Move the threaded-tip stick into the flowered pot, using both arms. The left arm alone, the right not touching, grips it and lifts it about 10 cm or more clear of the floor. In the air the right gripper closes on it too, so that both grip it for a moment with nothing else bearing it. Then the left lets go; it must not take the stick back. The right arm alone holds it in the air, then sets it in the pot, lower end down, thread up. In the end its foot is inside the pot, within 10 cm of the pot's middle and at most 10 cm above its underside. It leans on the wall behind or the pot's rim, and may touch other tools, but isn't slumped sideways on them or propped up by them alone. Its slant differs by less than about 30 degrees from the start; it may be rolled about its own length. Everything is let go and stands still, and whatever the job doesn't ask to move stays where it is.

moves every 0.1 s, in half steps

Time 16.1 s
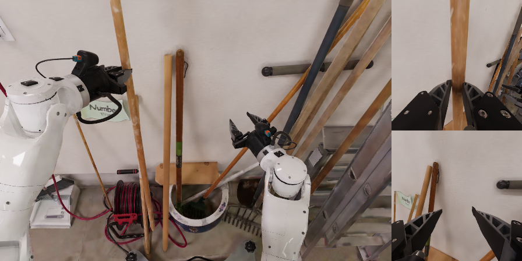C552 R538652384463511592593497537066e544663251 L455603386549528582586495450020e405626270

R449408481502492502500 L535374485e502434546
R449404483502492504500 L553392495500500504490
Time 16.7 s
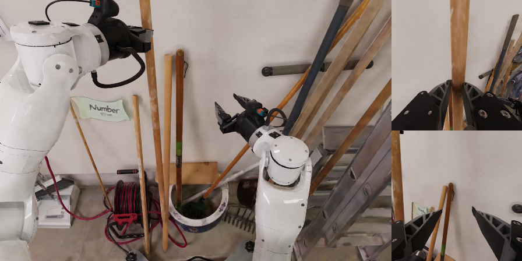C552 R522624379454510588589502546066e541661259 L475574388550528582586495450020e412608286

R448404493502488504500 L582468529
R448402497504486502500 L579480533502500496490
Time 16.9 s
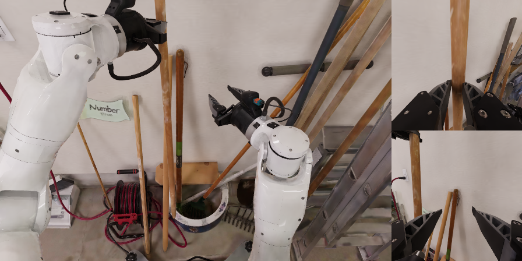C552 R517615378450509586587503550066e541659264 L484571391550527582586494449020e417606290

R448404501504488504500 L577484535505500494490e534466527
R453418510504488504500 L565492532505500494490e520464518
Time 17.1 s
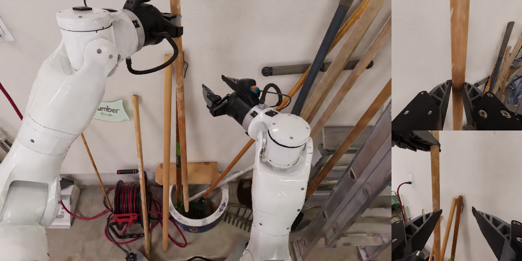C552 R512606379447508584585504553066e540656270 L492570394551524583586493449020e421603293

R457432514501486506500 L552496527504498498490
R468452517499488506500 L538498520
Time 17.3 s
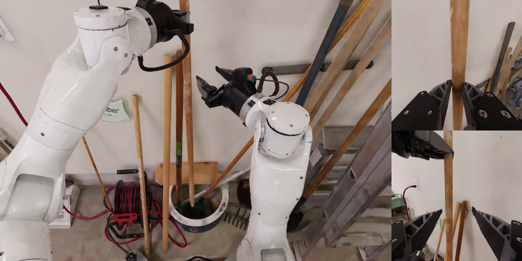C552 R509602380443507582582505556066e540654274 L495569396551522583586493449020e423601294

R476462516502490504500 L531498515
R487482509 L511498509e500484502
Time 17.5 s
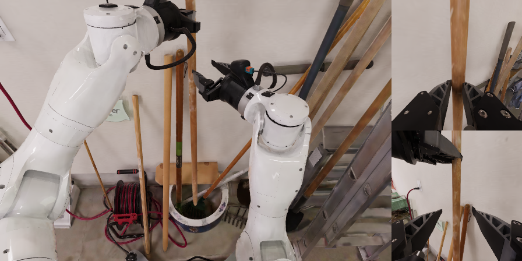C552 R506598381440506580580506560066e539651278 L499569398551522583586493449020e425600295

R498494504e487492507 L504498504e492488497
Re488496501 L494498503
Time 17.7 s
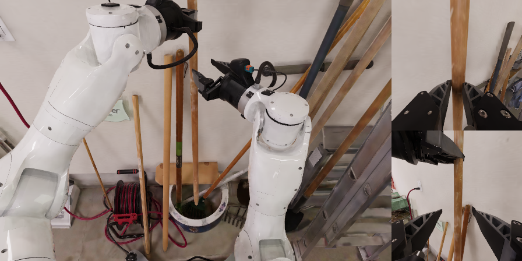C552 R506597382440506580580506560066e539651279 L500569398551522583586493449020e425598295

L496500502
hold
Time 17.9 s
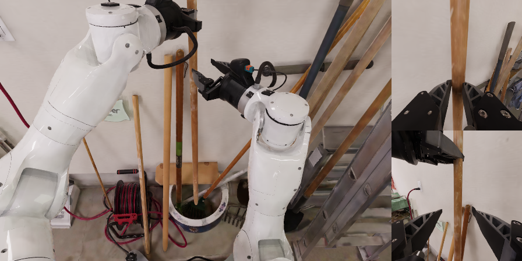C552 R506597382440506580580506560066e538651278 L500569398551522583586493449020e425598295

hold
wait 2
R493498509500500500480
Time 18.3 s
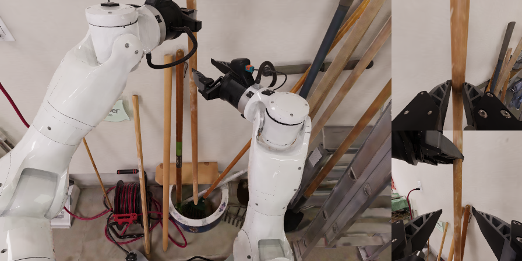C552 R506597382440505580580506560066e538651279 L499569398551522583586493449020e425598295

R488498519498500500480
R477498534498500498489
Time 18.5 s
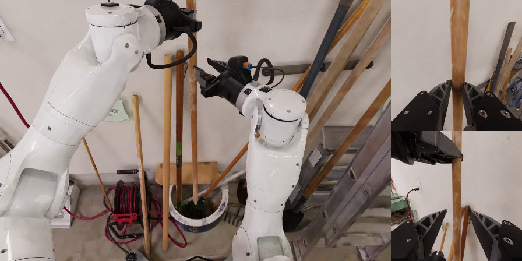C552 R505597385440506580580507560047e537649280 L499569398551522583586493449020e425598295

R468496541
R464498543
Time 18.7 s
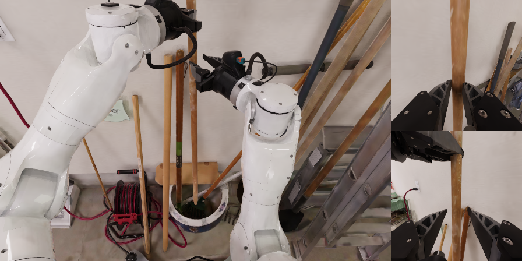C552 R502597389440506580580506560047e535647282 L499569398551522583586493449020e425598295

R466500541
R473502532
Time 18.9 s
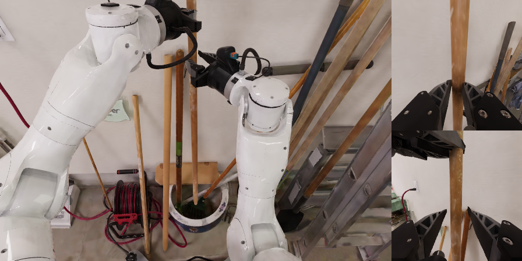C552 R499597393440506580580506560047e534645284 L499569398551522583586493449020e425598295

R480500520
R489500509500500500460
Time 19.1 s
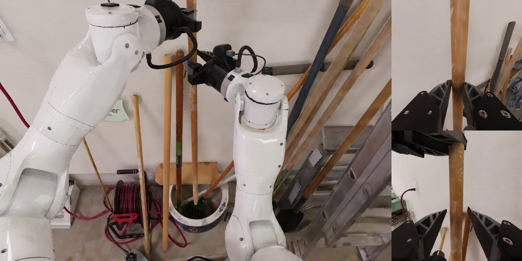C552 R498597395440506580580506560047e533644285 L499569398551522583586493449020e425598295

R494500501500500500460
R498500500500500500467
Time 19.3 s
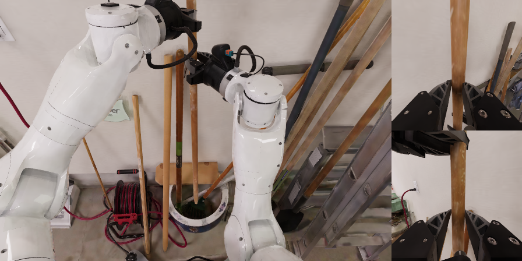C552 R497597395439506579580507560026e533644285 L499569398551522583586493449020e425598295

R502500502500500500474
R502500502500500500475
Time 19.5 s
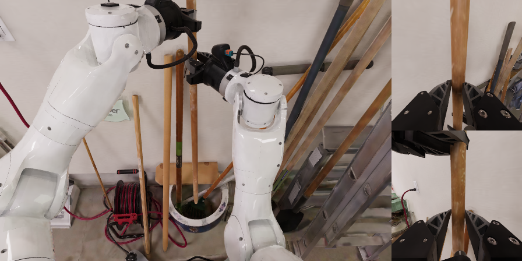C552 R497597395439506579580507560026e533644285 L499569398551522583586493449020e425598295

R502500500500500500475
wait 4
L500500500502500500532
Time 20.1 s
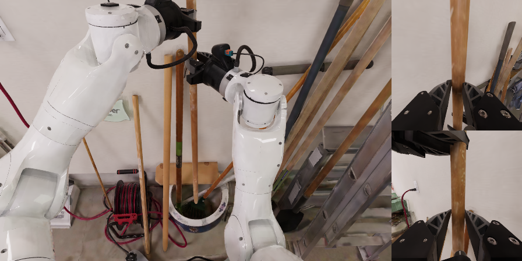C552 R497597395439506579579507560026e533644285 L499569398551522583586493450020e425598295

L500500500502500500532
L500502500500500500527
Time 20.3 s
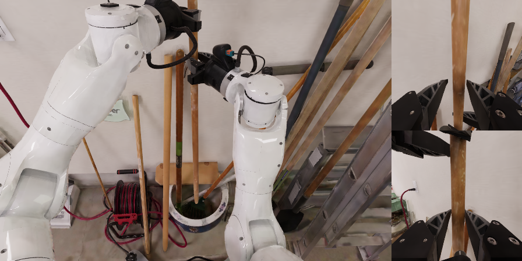C552 R497597395440507580580507560026e533644285 L499568398551521583586493449047e425598295

R496498500 L500504502500500500508
R496498500
